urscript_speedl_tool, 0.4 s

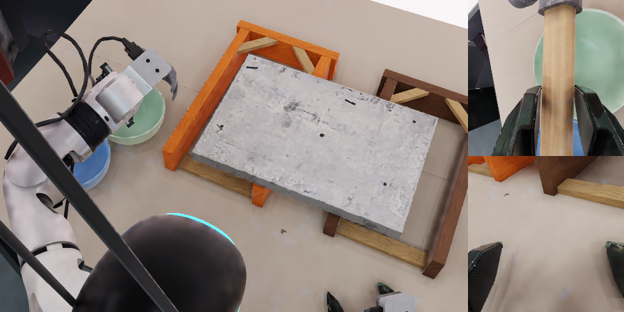R 189 873 313, -29 30 91, 95 21 24, 82. L -190 769 620, -13 78 61, 63 54 -56, 25. Camera 893, 0 84 54, 100 0 0

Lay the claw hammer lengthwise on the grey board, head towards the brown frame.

speedl(in_tool([0.000, 0.000, 0.000, 0.00, 0.00, 0.00]), a=5) # right
rq_move(0) # right
speedl(in_tool([-0.001, 0.001, -0.002, 0.00, 0.00, 0.01]), a=5) # left
rq_move(255) # left
